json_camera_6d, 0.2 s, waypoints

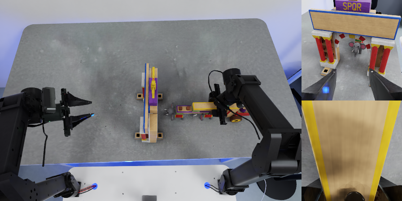R 254 41 828, -25 39 89, 1 92 -40, 31. L -214 30 665, 92 -9 38, 26 88 -40, 43. Camera 847, 0 -41 -91
{"right": {"position": [0.254, 0.041, 0.828], "rotation": [0.969, 0.092, 0.231, 0.008, 0.917, -0.399], "gripper": 0.031}, "left": {"position": [-0.214, 0.030, 0.665], "rotation": [0.301, -0.464, -0.833, 0.256, 0.881, -0.398], "gripper": 0.043}}

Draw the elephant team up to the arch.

{"right": {"position": [0.231, 0.043, 0.826], "rotation": [0.960, 0.117, 0.255, -0.003, 0.914, -0.406], "gripper": 0.000}, "left": {"position": [-0.214, 0.030, 0.665], "rotation": [0.301, -0.465, -0.833, 0.255, 0.881, -0.399], "gripper": 0.043}}
